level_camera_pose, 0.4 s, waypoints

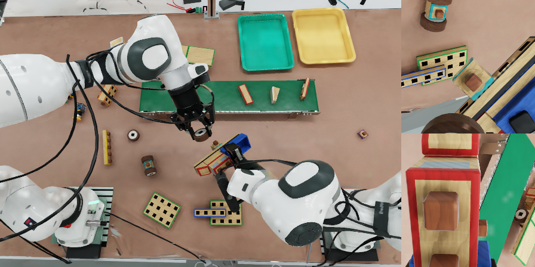R 64 743 177, -33 71 62, -35 -71 62, 53. L -26 707 229, 32 71 -62, 93 -37 6, 52. Camera 1024, -4 95 31, 100 4 0
R516686294467571562465429562053 L494677307532571438593463506052

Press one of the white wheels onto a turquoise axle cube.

R513686294465571562465429562012 L494676306534570437593464510012
